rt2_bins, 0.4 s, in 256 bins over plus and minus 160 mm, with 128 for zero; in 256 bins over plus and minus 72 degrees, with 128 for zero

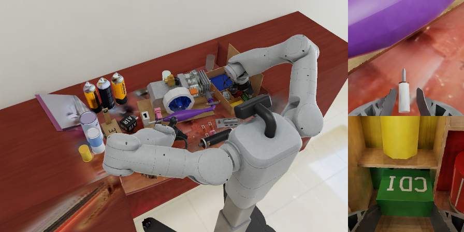R 418 -352 57, -4 -43 -90, 100 -2 -4, 44. L 391 102 50, 46 -54 -70, -76 -64 0, 24. Camera -363 525 1178, 57 -31 -76, -48 -88 0

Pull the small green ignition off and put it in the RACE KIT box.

0 128 128 128 128 129 128 72 128 128 128 128 128 128 180
